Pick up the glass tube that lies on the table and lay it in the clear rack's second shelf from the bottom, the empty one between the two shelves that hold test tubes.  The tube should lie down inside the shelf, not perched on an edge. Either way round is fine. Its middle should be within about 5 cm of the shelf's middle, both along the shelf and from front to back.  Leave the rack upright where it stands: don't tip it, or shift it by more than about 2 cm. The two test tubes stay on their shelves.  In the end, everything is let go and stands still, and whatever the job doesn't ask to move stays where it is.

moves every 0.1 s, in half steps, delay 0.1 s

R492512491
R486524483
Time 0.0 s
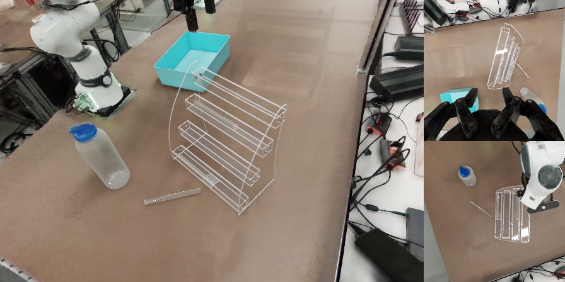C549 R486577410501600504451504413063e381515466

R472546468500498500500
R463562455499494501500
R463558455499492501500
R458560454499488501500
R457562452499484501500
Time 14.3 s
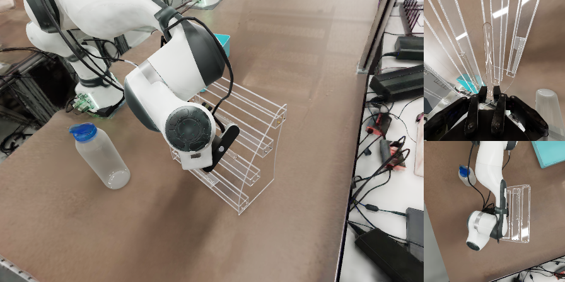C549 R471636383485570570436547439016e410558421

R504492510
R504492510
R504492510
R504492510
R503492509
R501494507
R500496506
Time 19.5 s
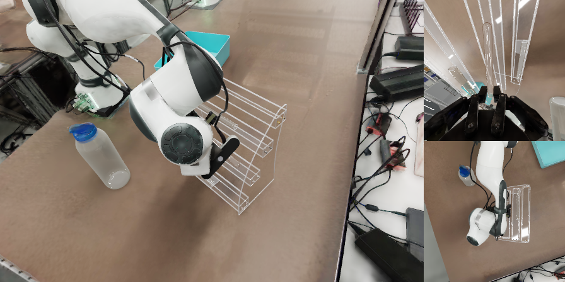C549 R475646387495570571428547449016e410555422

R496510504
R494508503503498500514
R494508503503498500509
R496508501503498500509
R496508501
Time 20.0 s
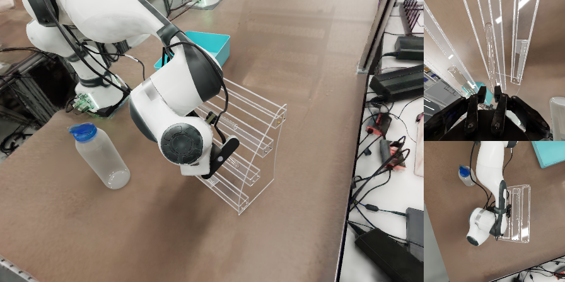C549 R475646387495570571428547449023e410555422

R496508501
R496508501
R496508501
R496508501
R496508501
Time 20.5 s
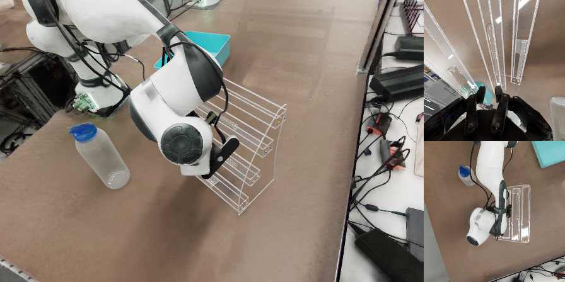C549 R475646387495570571428547449025e410555422

R496506501
R497506500
R499504499
R499504499
R496496493
R495488489
R488472476500498497500
R482454464497498494500
R470432454493496490519
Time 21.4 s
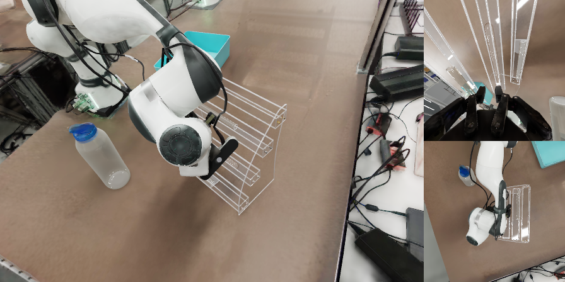C549 R474646386495570571428547449025e409554422

R459414448490496487519
R450412451488496487537
R446418458489496488530
R450438474493496493523
R454458486496494496516
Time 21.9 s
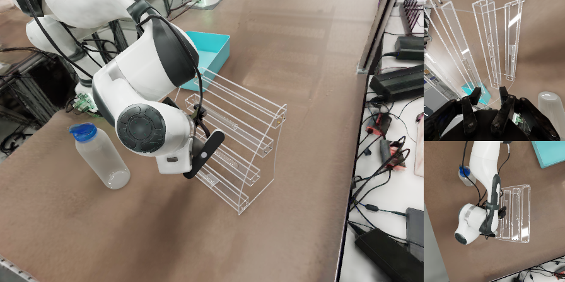C549 R470633376502575566432549446050e405549423

R465480498497494500509
R473492504499492501500
R477500505500492503500
R482500504500494503500
R483500502500494503500
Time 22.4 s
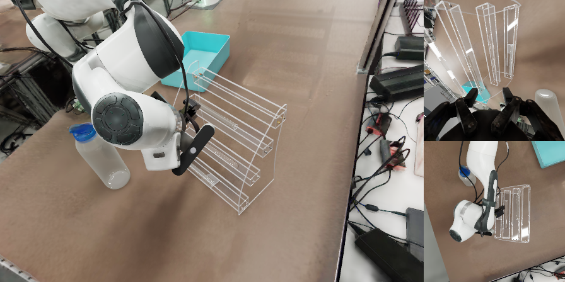C549 R467629375504576565433550446063e402545424

R483498502499494504500
R484498501499494504500
R484498501499494504500
R484498501499494504500
R484498501499494504500
R484498501499494504500
R487496501499494501500
R491494503
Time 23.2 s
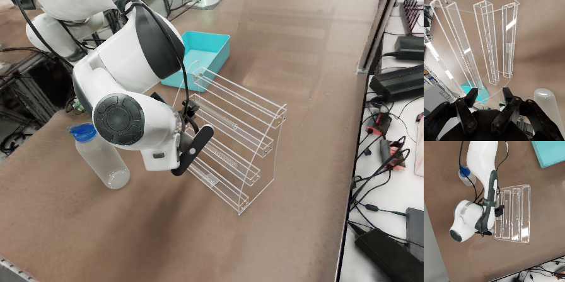C549 R465629375502576565433549445063e402545424

R494494503
R494496503
R494496503
R496498504
R496498504
R496498504
R497496503
R497496503
R497496503
R496498501
R496498501
R496498501
R497498503
R497498503
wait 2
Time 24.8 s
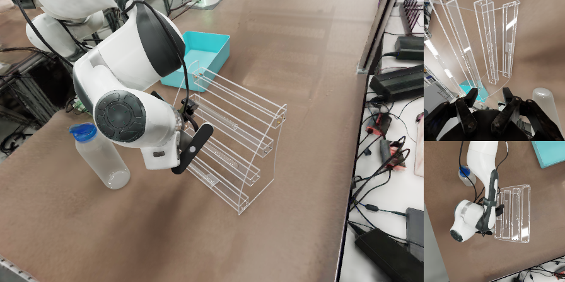C549 R465629375501576565434549443063e402545424

hold
hold
hold
hold
hold
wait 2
